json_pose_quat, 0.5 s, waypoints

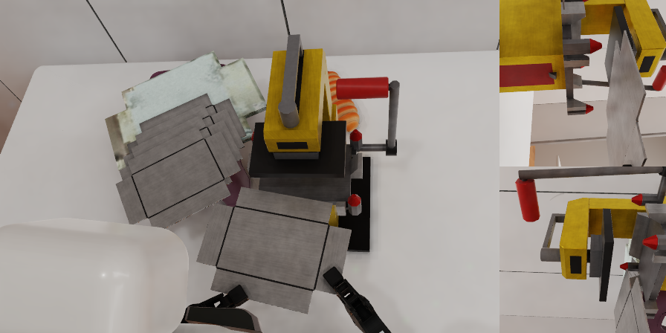R 199 -138 201, 76 65 5, 7 -1 -100, 2. L 169 -19 198, 61 -79 5, -7 1 100, 2. Camera -1 -197 859, 46 24 -85, 12 -97 -21
{"right": {"position": [0.199, -0.138, 0.201], "rotation": [0.649, -0.634, 0.272, -0.320], "gripper": 0.002}, "left": {"position": [0.169, -0.019, 0.198], "rotation": [0.680, 0.657, 0.206, 0.253], "gripper": 0.002}}

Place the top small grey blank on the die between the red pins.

{"right": {"position": [0.261, -0.157, 0.203], "rotation": [0.659, -0.648, 0.250, -0.288], "gripper": 0.000}, "left": {"position": [0.220, -0.041, 0.200], "rotation": [0.668, 0.648, 0.242, 0.275], "gripper": 0.000}}
